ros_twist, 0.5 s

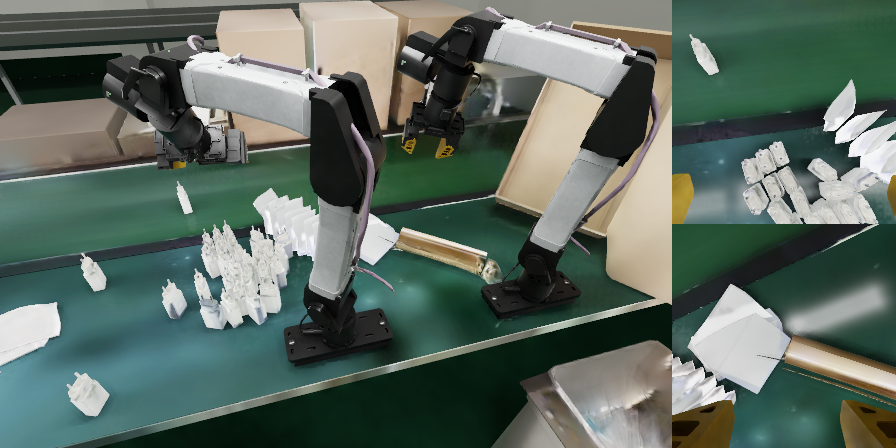R 245 -41 251, 27 2 -96, -38 -92 -13, 51. L 268 396 276, 65 -10 -75, -12 -99 2, 94. Camera -361 305 613, 74 -19 -65, -24 -97 0

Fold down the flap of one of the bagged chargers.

right_twist: {linear: {x: -0.034, y: 0.119, z: -0.043}, angular: {x: 0.16, y: 0.13, z: -0.29}}
right_gripper: {position: 0.040}
left_twist: {linear: {x: -0.004, y: 0.042, z: -0.014}, angular: {x: -0.02, y: -0.08, z: -0.04}}
left_gripper: {position: 0.094}
